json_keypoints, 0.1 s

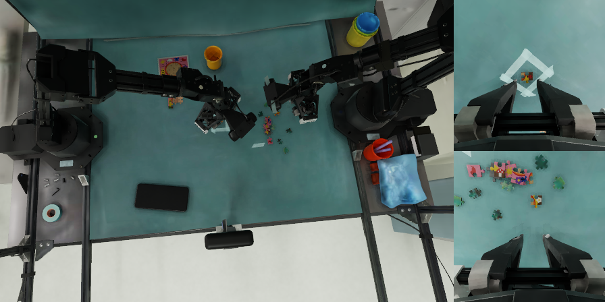R 29 -249 44, 1 2 -100, 100 10 1, 28. L 23 -1 22, 0 2 -100, -65 76 1, 29. Camera -271 -8 861, 21 -1 -98, -10 -100 -1
{"right": {"points": [28.2, -251.0, 164.2, 4.9, -251.0, 44.0, 53.1, -246.3, 44.4]}, "left": {"points": [22.7, -3.4, 142.0, 6.8, 17.8, 22.4, 38.7, -19.8, 21.7]}}

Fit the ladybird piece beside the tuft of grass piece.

{"right": {"points": [29.3, -252.6, 160.6, 6.2, -254.5, 40.4, 53.6, -250.3, 40.7]}, "left": {"points": [17.2, -6.3, 148.1, 1.0, 13.7, 28.1, 33.3, -25.4, 28.0]}}
